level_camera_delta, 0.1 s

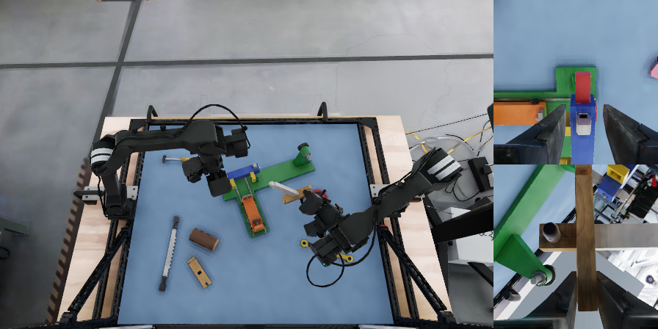R 180 871 305, -49 35 80, -62 -78 -4, 12. L -108 864 366, 0 100 0, -33 0 94, 26. Camera 1031, -1 91 42, 100 1 0

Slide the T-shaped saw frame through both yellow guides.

R500503515513495489488 L500500500500500500501
